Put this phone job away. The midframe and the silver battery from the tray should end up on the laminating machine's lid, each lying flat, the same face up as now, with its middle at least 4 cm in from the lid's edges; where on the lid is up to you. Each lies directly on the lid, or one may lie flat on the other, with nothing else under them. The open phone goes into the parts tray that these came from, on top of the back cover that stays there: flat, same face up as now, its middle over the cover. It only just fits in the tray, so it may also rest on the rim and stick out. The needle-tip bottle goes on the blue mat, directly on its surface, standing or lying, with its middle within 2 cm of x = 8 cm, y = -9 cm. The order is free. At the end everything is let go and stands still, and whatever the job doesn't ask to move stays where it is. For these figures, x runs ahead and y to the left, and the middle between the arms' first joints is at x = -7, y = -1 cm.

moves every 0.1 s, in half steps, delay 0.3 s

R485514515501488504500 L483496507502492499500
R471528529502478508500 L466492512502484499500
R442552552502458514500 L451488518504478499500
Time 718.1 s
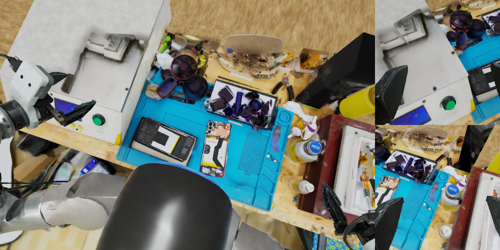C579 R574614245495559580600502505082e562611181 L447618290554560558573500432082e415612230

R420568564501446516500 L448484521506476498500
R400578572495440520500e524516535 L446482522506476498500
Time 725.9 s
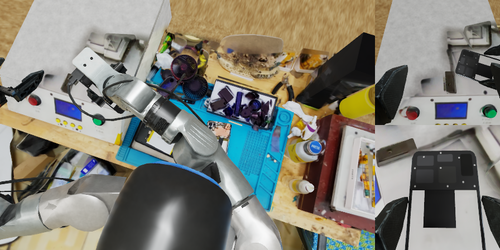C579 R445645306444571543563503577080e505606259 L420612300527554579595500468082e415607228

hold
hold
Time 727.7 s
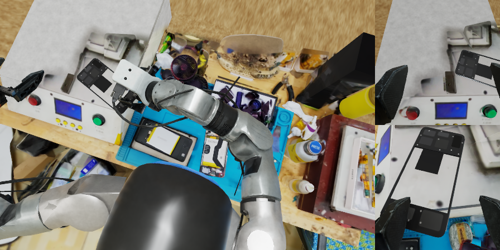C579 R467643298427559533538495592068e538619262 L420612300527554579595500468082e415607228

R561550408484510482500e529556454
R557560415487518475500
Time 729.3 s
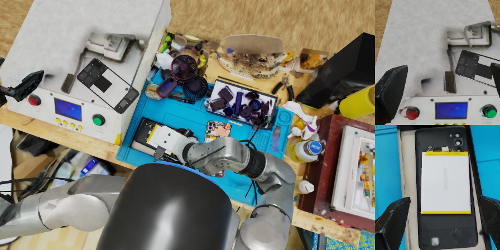C579 R487669268448580528548500588068e551636246 L420612300527554579595500468082e415607228

hold
R500512500
R502526499
R502532499
R502532499
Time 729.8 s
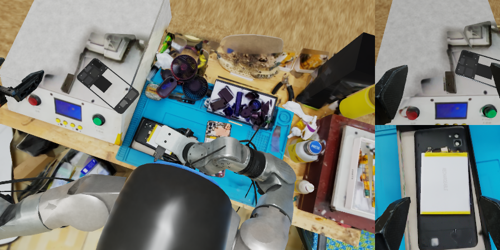C579 R487669268447580528548501588068e551637245 L420612300527554579595500468082e415607228

R500520500
R498510499
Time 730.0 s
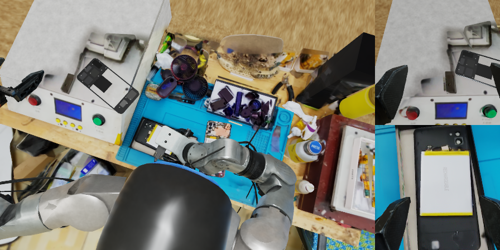C579 R488672268447580528548501588068e551637244 L420612300527554579595500468082e415607228

R499504498
hold
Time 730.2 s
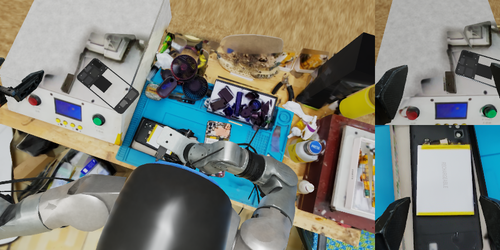C579 R487674268447580528548501588068e552637244 L420612300527554579595500468082e415607228

hold
hold
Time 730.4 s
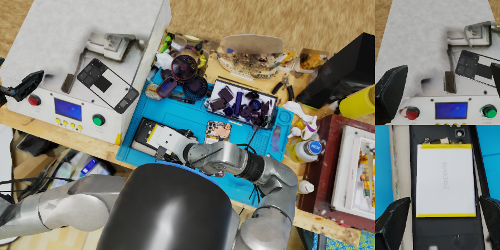C579 R487675268447580528548501588068e552637244 L420612300527554579595500468082e415607228

hold
hold
R499500498501498502478
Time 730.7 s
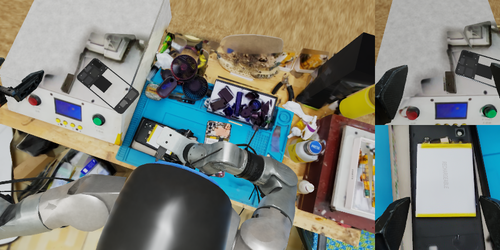C579 R487675268447580528548501588068e552637244 L420612300527554579595500468082e415607228

R500500500501498502478
R499500498500498500487
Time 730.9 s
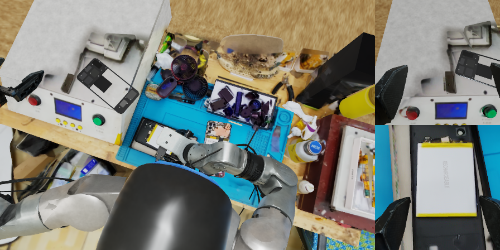C579 R487675268447580528548501588068e552637244 L420612300527554579595500468082e415607228

R499500498500500500487
R502502499499500498487
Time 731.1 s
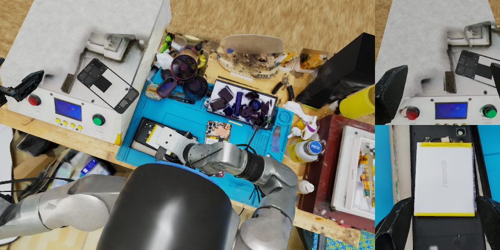C579 R487675268447580528548501588060e552637244 L420612300527554579595500468082e415607228

hold
hold
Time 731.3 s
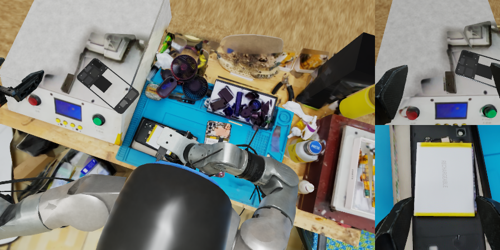C579 R487675268447580528548501588060e552637243 L420612300527554579595500468082e415607228

hold
hold
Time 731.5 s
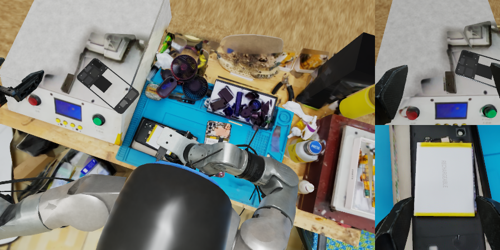C579 R487675268447580528548501588060e552637243 L420612300527554579595500468082e415607228

R500488500
R500474500
R500452506501500504490
R496436514503498510490
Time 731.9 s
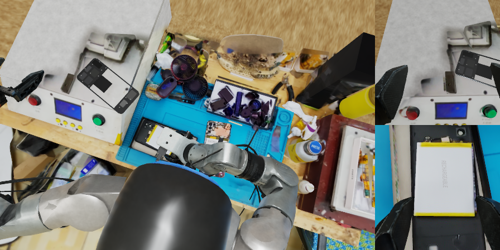C579 R488675268447580528547501588060e552637244 L420612300527554579595500468082e415607228

R491410534502498520490
R487392549500496529490
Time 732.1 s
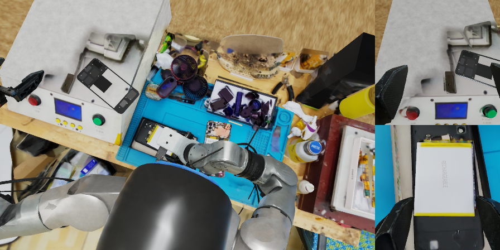C579 R488672268448581527547501588060e552636245 L420612300527554579595500468082e415607228

R473382566499498532490e506434550
R462382577498502530490e489430555
